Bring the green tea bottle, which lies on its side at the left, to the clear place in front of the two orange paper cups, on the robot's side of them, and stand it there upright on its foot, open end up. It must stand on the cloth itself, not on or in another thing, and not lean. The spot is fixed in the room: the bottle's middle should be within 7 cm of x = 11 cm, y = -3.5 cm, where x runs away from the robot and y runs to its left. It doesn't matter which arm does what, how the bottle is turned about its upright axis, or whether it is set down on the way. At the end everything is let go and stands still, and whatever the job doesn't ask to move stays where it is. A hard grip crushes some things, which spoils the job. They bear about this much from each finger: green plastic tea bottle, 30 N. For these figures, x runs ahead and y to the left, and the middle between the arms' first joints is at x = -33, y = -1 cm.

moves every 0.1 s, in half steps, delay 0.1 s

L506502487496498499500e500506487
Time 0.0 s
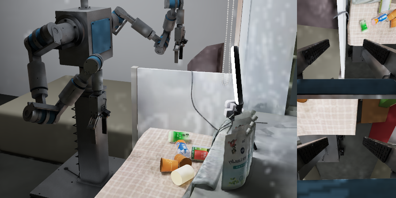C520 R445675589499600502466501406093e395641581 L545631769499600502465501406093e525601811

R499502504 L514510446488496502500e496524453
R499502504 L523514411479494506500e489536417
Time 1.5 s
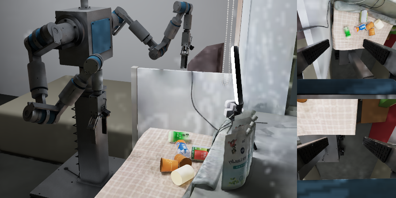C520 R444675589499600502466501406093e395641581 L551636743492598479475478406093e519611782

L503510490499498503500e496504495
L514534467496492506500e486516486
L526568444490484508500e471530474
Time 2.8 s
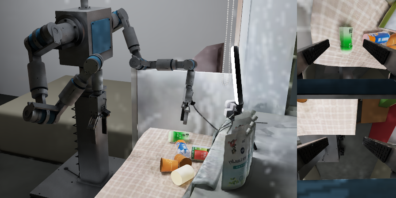C520 R444675589499600502466501406093e395641581 L550716721485597482505482402093e489631761

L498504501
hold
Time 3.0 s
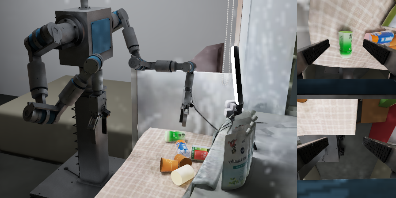C520 R444675589499600502466501406093e395641581 L549718721485597482505483402093e488632761

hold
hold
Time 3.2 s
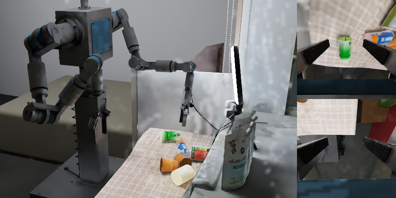C520 R444675589499600502466501406093e395641581 L549718721485597482505483402093e488632761

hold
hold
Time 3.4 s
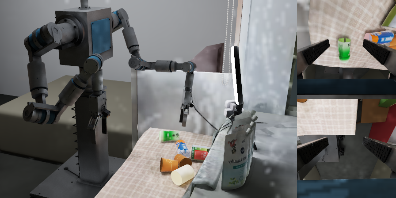C520 R444675589499600502466501406093e395641581 L549718721485597482505483402093e488632761

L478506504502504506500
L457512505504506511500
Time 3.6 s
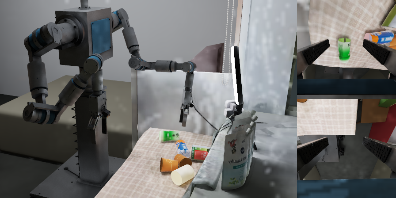C520 R444675589499600502466501406093e395641581 L549718721485597482504483402093e488632761

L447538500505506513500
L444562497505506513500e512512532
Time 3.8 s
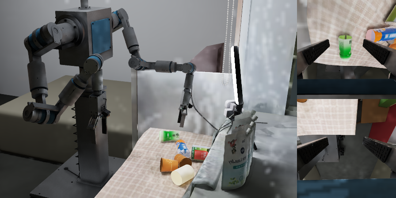C520 R444675589499600502466501406093e395641581 L543722722479597485502485401093e489632762

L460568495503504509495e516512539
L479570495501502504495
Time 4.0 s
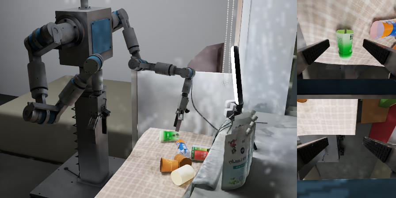C520 R444675589499600502466501406093e395641581 L539727721476596486501486401092e489633764

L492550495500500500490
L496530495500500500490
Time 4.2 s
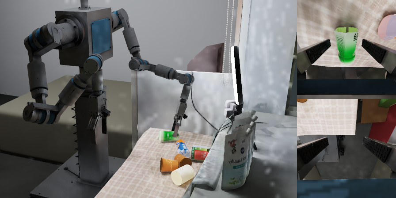C520 R444675589499600502466501406093e395641581 L536736721474596487501487401086e490633765

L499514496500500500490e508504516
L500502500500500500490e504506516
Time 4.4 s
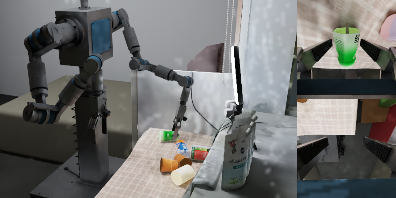C520 R444675589499600502466501406093e395641581 L536737720474596487501487401079e491633766

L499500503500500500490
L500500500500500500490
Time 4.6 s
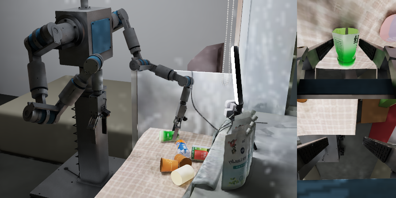C520 R444675589499600502466501406093e395641581 L536737720474596487501486401071e492633767

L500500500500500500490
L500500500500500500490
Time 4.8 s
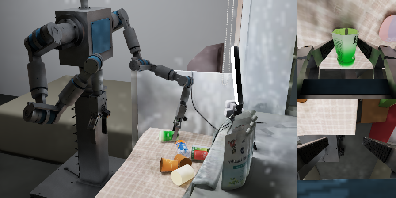C520 R444675589499600502466501406093e395641581 L536737720475596486501486401064e492633767

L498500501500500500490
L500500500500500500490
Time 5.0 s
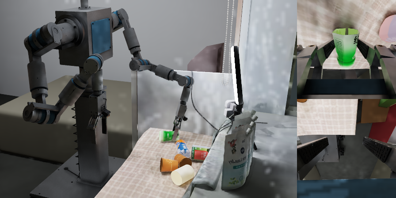C520 R444675589499600502466501406093e395641581 L536737720475596486501486401058e492633767

L500500500500500500490
L500500500500500500490
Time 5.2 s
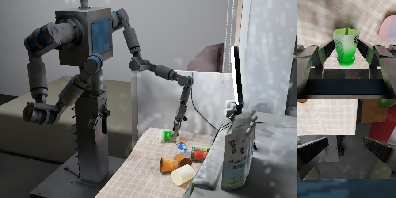C520 R444675589499600502466501406093e395641581 L536737720475596486501486401056e492633767

L500500500500500500495
L499492498499500498495
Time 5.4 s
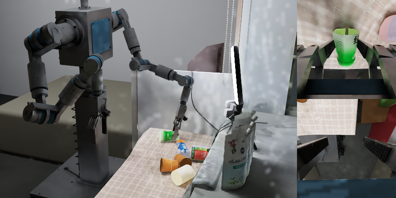C520 R444675589499600502466501406093e395641581 L536737720475596486501486401056e491633767

L497484497497500499495
L484474485494500494505
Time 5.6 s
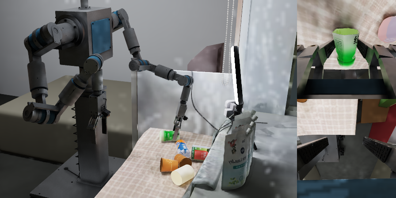C520 R444675589499600502466501406093e395641581 L537736719476596486501486401056e490634767

L475466471487500488500e435550532
L463468456480502480500e416560550
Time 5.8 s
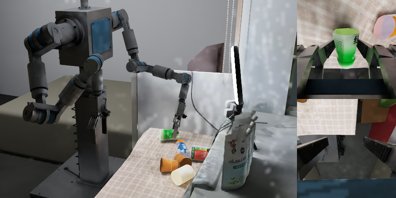C520 R444675589499600502466501406093e395641581 L536732717480596482501482402056e485638769

L454474451476504475500
L451478441470510470500
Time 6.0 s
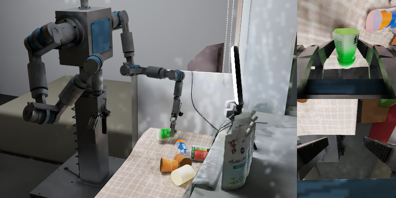C520 R444675589499600502466501406093e395641581 L531729712487596475498474403056e475644774

L455478435466514465500e392542573
L458480437467516461500e406532594
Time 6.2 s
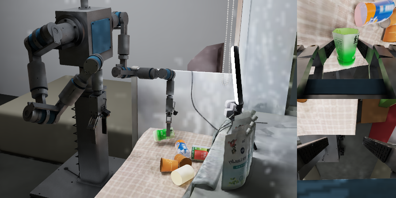C520 R444675589499600502466501406093e395641581 L526725703501592460487461409056e460650781

L464482441470520458500
L471482443472520457500
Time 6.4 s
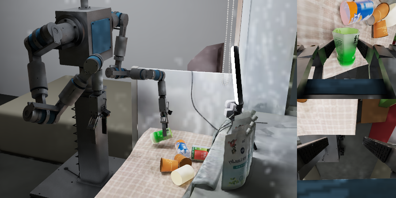C520 R444675589499600502466501406093e395641581 L523723697509587452476455414056e453652788

L474482446474518456500e439502573
L480484450476518458500e458498571
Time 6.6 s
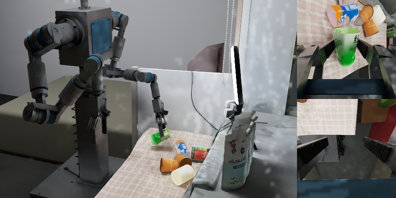C520 R444675589499600502466501406093e395641581 L520721689522576439458451423056e443653797

L483486453480520456500
L487484454481518454500
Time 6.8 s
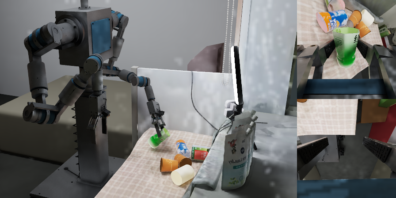C520 R444675589499600502466501406093e395641581 L519718683530566431444454431056e439653803

L491484457483518453500
L496484459487516452500
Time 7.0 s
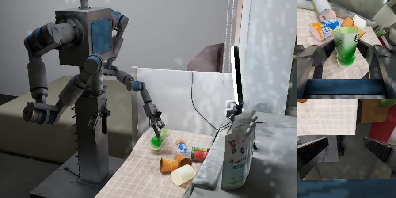C520 R444675589499600502466501406093e395641581 L518717680534558426434459437056e437652805

L500484458487514452500
L500486460489514451500
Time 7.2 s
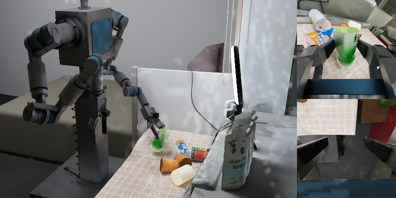C520 R444675589499600502466501406093e395641581 L518716676540548422424470443056e435652806

L503486463490512448500
L505494468491508457500
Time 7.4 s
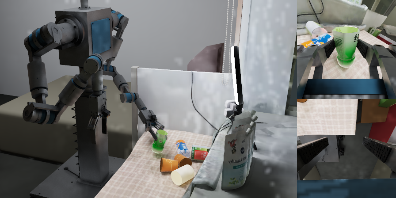C520 R444675589499600502466501406093e395641581 L517715671543537418416483449056e435652804

L508498474494506466500
L505502485497504480500
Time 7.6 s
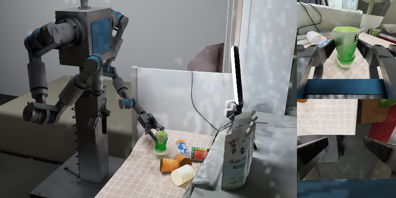C520 R444675589499600502466501406093e395641581 L518715668545527415413495452056e435652800

L504504494497500492500
hold
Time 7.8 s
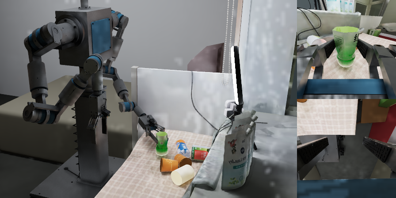C520 R444675589499600502466501406093e395641581 L518716667546523415412500452056e436652797

hold
hold
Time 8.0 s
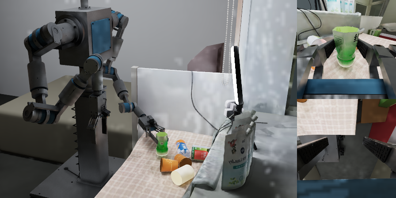C520 R444675589499600502466501406093e395641581 L518716667547523415412500452056e437652796

hold
L500510500503500501500
L499520498
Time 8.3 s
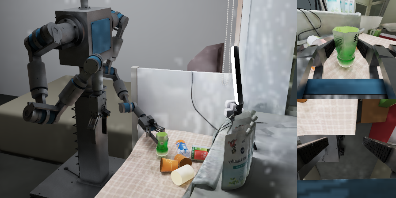C520 R444675589499600502466501406093e395641581 L518716667547523415412500452056e437652796

L501522497503500501500
L503522497503500503500
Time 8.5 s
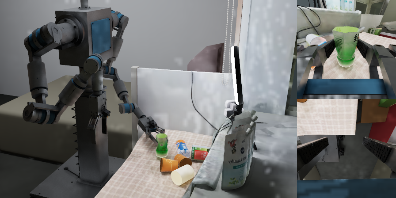C520 R444675589499600502466501406093e395641581 L518718666546525415412501452056e437652795

L503514497
L502510499
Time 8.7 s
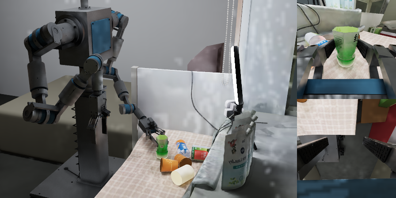C520 R444675589499600502466501406093e395641581 L518720666546526415412500453056e438653794

L500506500
hold
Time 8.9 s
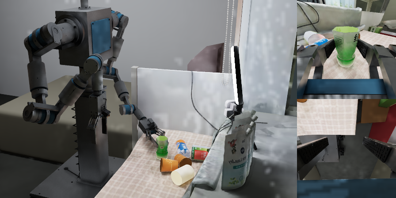C520 R444675589499600502466501406093e395641581 L519721666546526415412500452056e439653794

hold
hold
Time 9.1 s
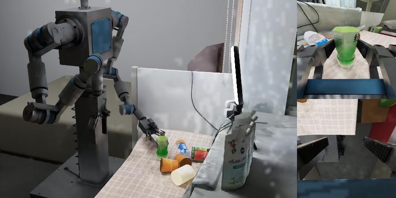C520 R444675589499600502466501406093e395641581 L518721666546526415412500452056e439653794

L501498502500500500538
L500498500500500500538
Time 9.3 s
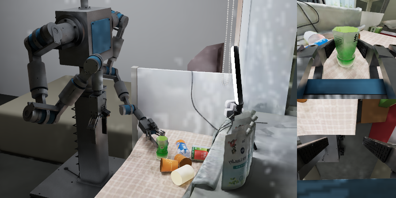C520 R444675589499600502466501406093e395641581 L519721666546526415412500452061e439653794

L495494508500500500527
L491484516500500500509
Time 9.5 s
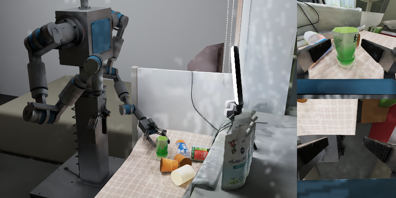C520 R444675589499600502466501406093e395641581 L519721666546526415412500452088e438653794

L481462537
L470442553
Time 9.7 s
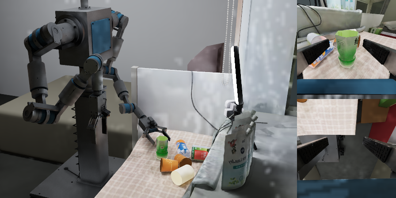C520 R444675589499600502466501406093e395641581 L518717669547525415412500452092e436652798

L471450549
L476464540
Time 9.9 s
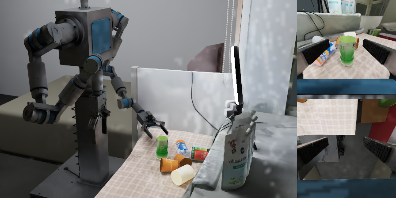C520 R444675589499600502466501406093e395641581 L515711674547525415412500452092e431651805

L487484522
L496498506
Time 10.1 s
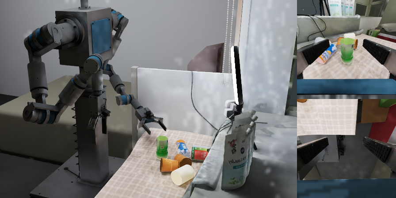C520 R444675589499600502466501406093e395641581 L513708678547525415412500452092e428650809

hold
hold
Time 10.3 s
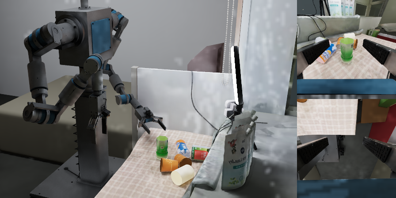C520 R444675589499600502466501406093e395641581 L513707678547525415412500452092e428650810

hold
hold
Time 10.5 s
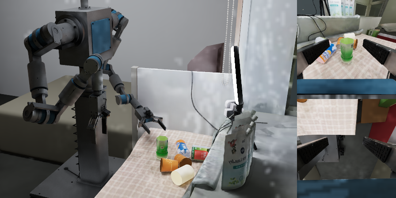C520 R444675589499600502466501406093e395641581 L513707678547525415412500452092e428650810

hold
hold
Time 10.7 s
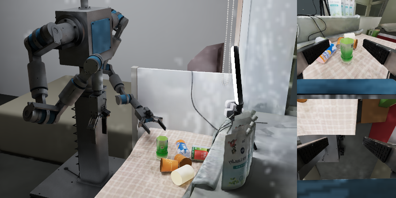C520 R444675589499600502466501406093e395641581 L513707678547525415412500452092e428650810

hold
hold
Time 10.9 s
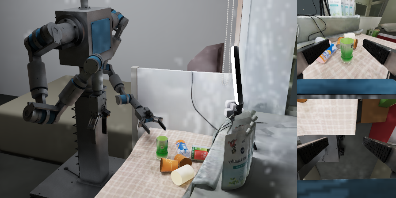C520 R444675589499600502466501406093e395641581 L513708678547525415412500452092e428650810

hold
hold
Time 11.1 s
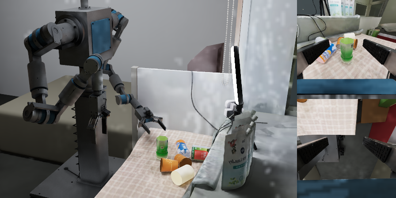C520 R444675589499600502466501406093e395641581 L513708678547525415412500452092e428650810

hold
hold
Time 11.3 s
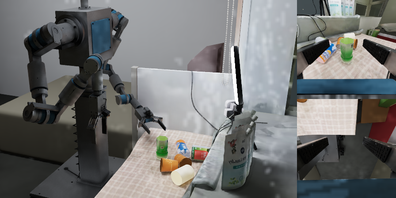C520 R444675589499600502466501406093e395641581 L513708678547525415412500452092e428650810

done
